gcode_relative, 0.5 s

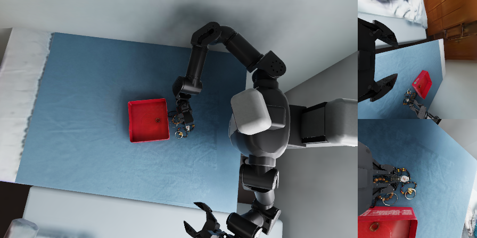R 324 -19 35, -17 35 -92, 91 41 -1, 13. L 267 445 233, 74 -32 -60, -38 -93 3, 92. Camera 348 179 1253, 2 -18 -98, -99 -13 0

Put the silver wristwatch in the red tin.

T1 G91 G1 X2.3 Y0.0 Z28.0 A0.0 B-0.1 C-0.2 S0.2
